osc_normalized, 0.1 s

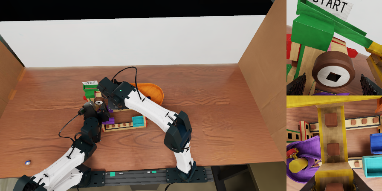R 310 72 223, 43 12 -90, 8 -99 -9, 31. L 309 176 213, 99 3 -13, 7 -94 34, 64. Camera -150 -30 964, 56 -2 -83, -4 -100 0

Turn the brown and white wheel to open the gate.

[-0.026, 0.003, -0.014, 0.000, 0.000, 0.000, 1.00, -0.022, 0.079, 0.053, 0.003, 0.003, 0.005, -0.26]
